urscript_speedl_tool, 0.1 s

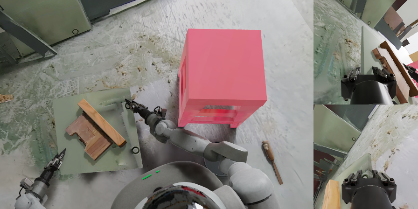R -148 1423 454, -65 43 63, 62 78 11, 32. L -471 1421 186, 29 46 84, 70 -70 15, 37. Camera 1500, 0 96 29, 100 0 0

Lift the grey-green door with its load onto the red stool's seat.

speedl(in_tool([0.073, -0.149, -0.063, 0.00, 0.00, 0.00]), a=5) # right
rq_move(255) # right
speedl(in_tool([0.109, 0.114, -0.085, 0.00, 0.00, 0.00]), a=5) # left
rq_move(255) # left
